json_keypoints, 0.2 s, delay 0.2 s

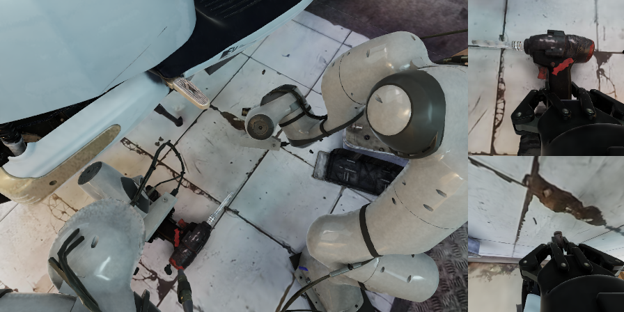R 557 -325 64, 56 -31 -77, 48 88 0, 23. L 267 117 37, -34 -25 -91, -61 80 1, 57. Camera 52 -30 963, 38 -14 -92, -35 -94 0
{"right": {"points": [489.3, -288.1, 155.9, 546.4, -343.8, 63.7, 567.3, -306.0, 63.9]}, "left": {"points": [307.9, 146.9, 146.1, 244.2, 147.6, 37.4, 290.5, 86.7, 36.8]}}

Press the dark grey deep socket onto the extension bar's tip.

{"right": {"points": [488.6, -287.5, 158.5, 551.3, -333.4, 66.5, 561.0, -315.9, 66.5]}, "left": {"points": [307.9, 146.9, 146.1, 256.5, 131.5, 37.2, 278.3, 102.9, 36.9]}}
